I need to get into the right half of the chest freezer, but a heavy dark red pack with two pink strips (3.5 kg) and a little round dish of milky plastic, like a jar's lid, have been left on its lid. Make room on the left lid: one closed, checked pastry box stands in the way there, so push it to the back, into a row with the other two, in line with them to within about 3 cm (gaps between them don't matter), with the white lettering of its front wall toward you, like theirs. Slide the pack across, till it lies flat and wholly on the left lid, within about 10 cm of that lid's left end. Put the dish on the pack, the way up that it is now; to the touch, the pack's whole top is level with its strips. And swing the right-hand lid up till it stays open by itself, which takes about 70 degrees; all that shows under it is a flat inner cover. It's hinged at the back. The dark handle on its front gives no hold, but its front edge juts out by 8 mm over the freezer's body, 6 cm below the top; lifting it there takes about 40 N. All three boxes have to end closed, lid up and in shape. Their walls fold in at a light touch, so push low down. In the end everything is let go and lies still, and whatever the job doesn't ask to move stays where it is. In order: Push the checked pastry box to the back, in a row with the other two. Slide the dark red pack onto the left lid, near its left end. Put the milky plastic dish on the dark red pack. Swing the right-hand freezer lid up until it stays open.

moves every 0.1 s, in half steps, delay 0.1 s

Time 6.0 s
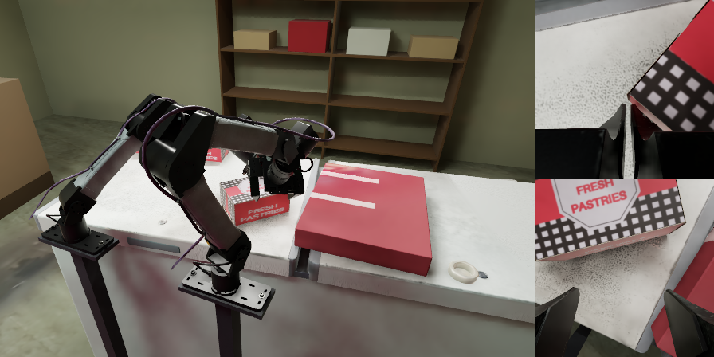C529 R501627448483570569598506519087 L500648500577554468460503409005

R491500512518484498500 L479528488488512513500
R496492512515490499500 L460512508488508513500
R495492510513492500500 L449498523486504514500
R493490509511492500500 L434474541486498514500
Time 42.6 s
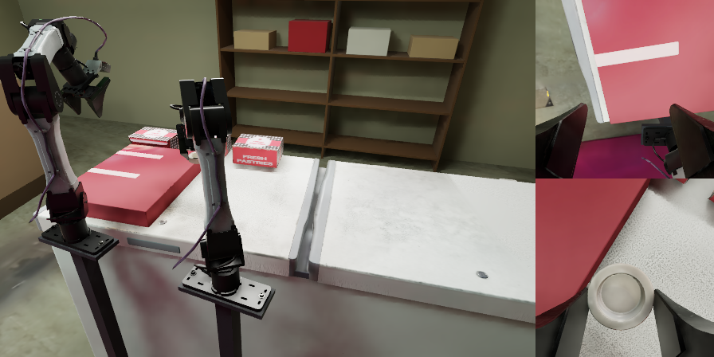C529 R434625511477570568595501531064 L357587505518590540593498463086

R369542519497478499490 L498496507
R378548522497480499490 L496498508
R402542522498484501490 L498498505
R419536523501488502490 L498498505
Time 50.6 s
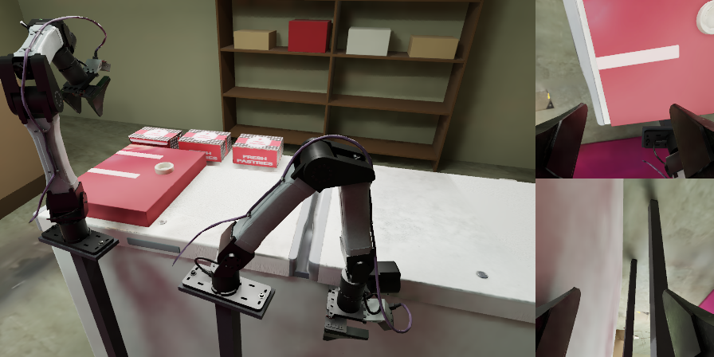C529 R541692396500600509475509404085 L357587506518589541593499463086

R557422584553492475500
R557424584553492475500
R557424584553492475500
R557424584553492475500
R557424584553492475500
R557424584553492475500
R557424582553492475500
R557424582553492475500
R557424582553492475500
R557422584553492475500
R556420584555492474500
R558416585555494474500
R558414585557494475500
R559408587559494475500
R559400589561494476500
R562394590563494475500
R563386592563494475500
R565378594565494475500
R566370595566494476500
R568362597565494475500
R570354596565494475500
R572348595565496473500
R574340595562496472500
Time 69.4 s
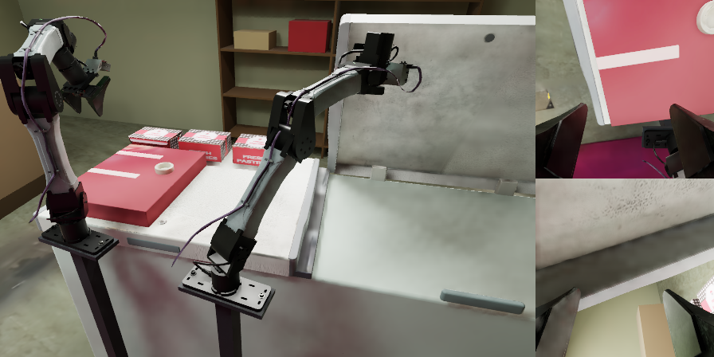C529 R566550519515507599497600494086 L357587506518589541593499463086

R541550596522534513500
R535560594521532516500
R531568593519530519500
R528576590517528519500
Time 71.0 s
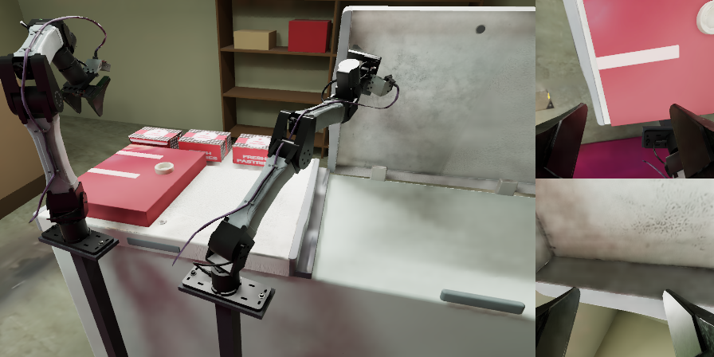C529 R570548540538461584499591542086 L357587506518589541593499463086

R495590551490508519500
R492574537493508517500
R492558524496508514500
R489536506498506511500
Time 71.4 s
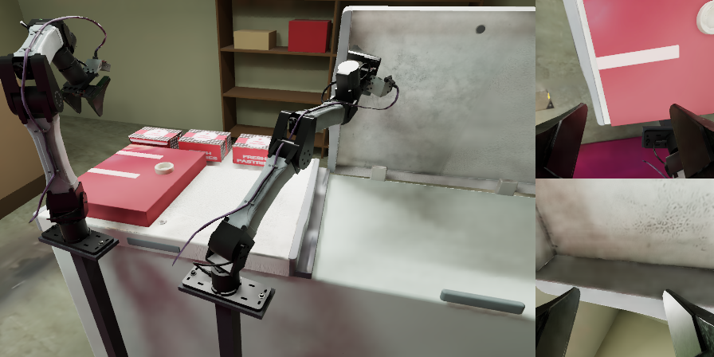C529 R570548540538458582501589545086 L357587506518589541593499463086

R487516488495502510500
R483498466498500507500
R481460435508502499500
R471436406514502493500
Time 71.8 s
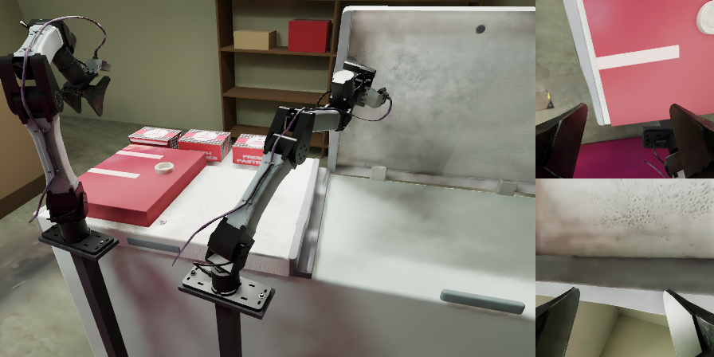C529 R568558541541465584495591540087 L357587506518589541593499463086

R461430391517502490500
R457452379516502492500
R457476379515502495500
R460496389509502497500
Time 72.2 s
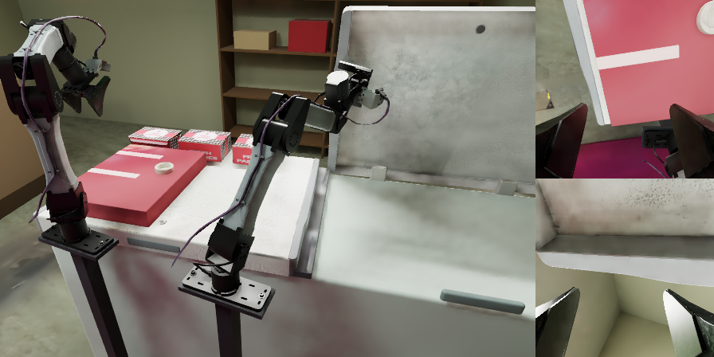C529 R562555528540462583497591542087 L357587506518589541593499463086

R463504401508500499500
R474498420506500500500
R481492435506500500500
R490484453506502500500
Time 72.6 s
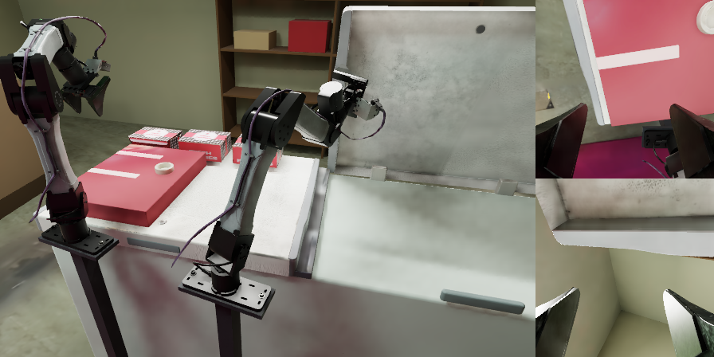C529 R556559516540462583497591542087 L357587506518589541593499463086

R494484466506502500500
R499484473
R499486475
R500490477
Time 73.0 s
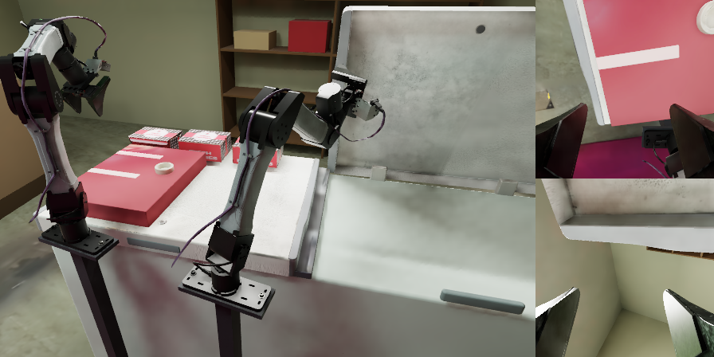C529 R555558514540460583499590544087 L357587506518589541593499463086

R502490476
R503490480
R503488484
R501494491
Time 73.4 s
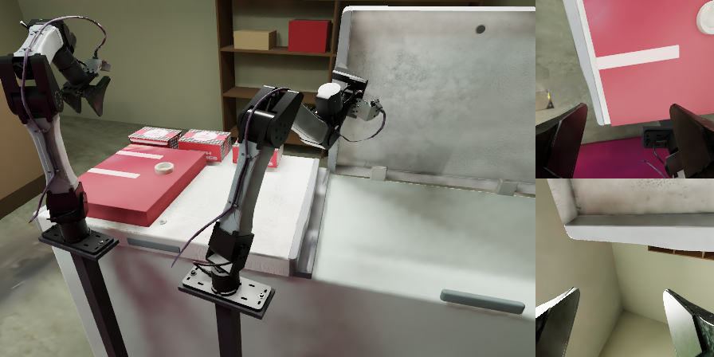C529 R555557512540460582498589545087 L357587506518589541593499463086

hold
R501506502
R501506504
R503504503
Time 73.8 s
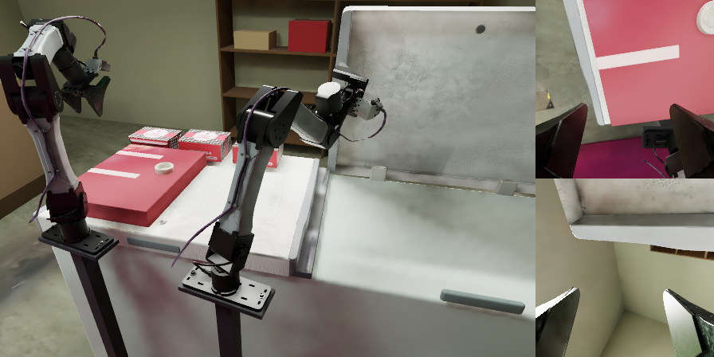C529 R555556511540459582498589545087 L357587506518589541593499463086

R501504504
R501504504
R501504502
R501504502
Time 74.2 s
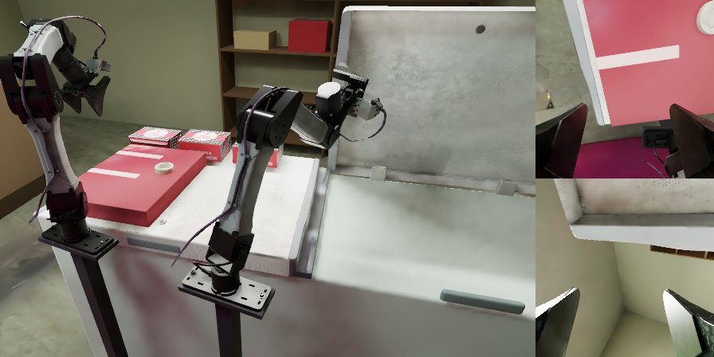C529 R555556511540459582498589545087 L357587506518589541593499463086

R501504502
R501504502
R501504502
R501504502
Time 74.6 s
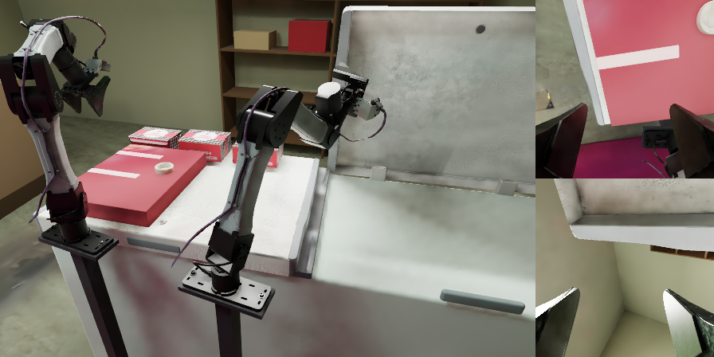C529 R555556511540459582498589545087 L357587506518589541593499463086

R501504502
R501504502
hold
hold
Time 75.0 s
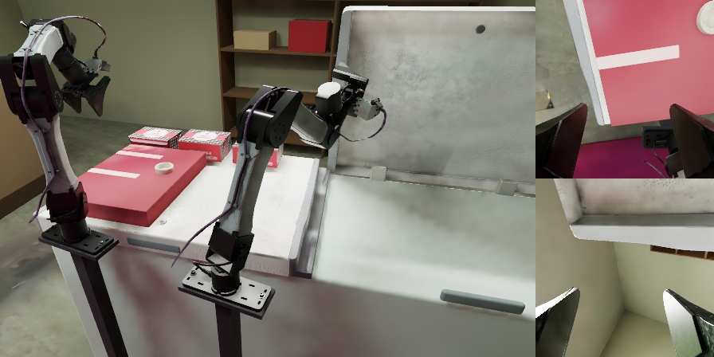C529 R555556511540459582498589545087 L357587506518589541593499463086

done
